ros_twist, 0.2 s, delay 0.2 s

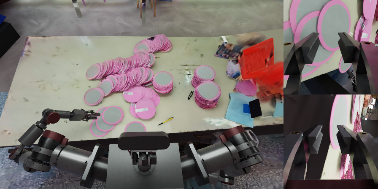R 199 -6 16, 69 57 -44, 34 28 90, 26. L 378 351 88, 26 -64 -72, 28 -67 69, 33. Camera -160 1 1267, 52 1 -85, -2 -100 -2

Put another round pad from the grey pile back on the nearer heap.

right_twist: {linear: {x: 0.058, y: 0.049, z: -0.027}, angular: {x: 0.00, y: 0.00, z: 0.00}}
right_gripper: {position: 0.026}
left_twist: {linear: {x: 0.000, y: 0.000, z: 0.000}, angular: {x: 0.00, y: 0.00, z: 0.00}}
left_gripper: {position: 0.034}
